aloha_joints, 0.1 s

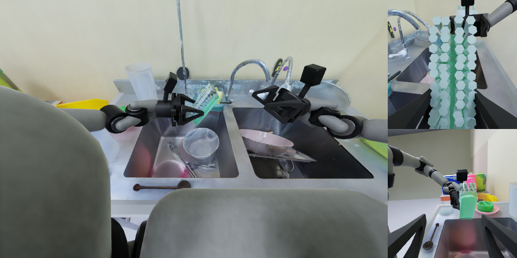R joints -46 93 -66 -123 88 -32 -79, 366 -132 271, -5 98 22, 99 7 -8, 71. L joints -67 77 -85 -119 66 -27 -45, 393 44 218, 10 -99 -9, -99 -11 2, 41. Torso joints 628. Base. Camera 64 61 463, 70 0 -72, 0 -100 0
[-1.172, 1.347, -1.488, -2.086, 1.155, -0.463, -0.782, 0.46, -0.801, 1.630, -1.151, -2.147, 1.533, -0.563, -1.375, 0.79, 0.628, 0.000, 0.000, 0.000]

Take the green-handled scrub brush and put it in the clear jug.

[-1.211, 1.350, -1.473, -2.035, 1.075, -0.405, -0.760, 0.00, -0.801, 1.699, -1.163, -2.151, 1.569, -0.572, -1.439, 0.80, 0.628, 0.000, 0.000, 0.000]
